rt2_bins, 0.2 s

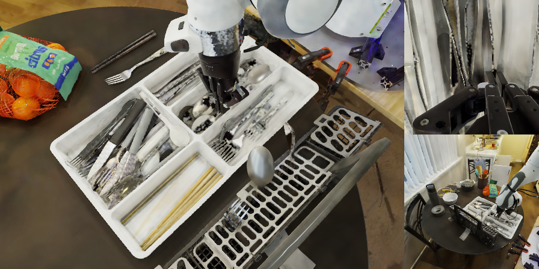R 410 -26 21, 0 19 -98, 1 98 19, 7. Camera 668 192 536, -31 -34 -89, -75 66 0

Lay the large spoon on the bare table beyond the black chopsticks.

0 121 126 136 128 128 124 255
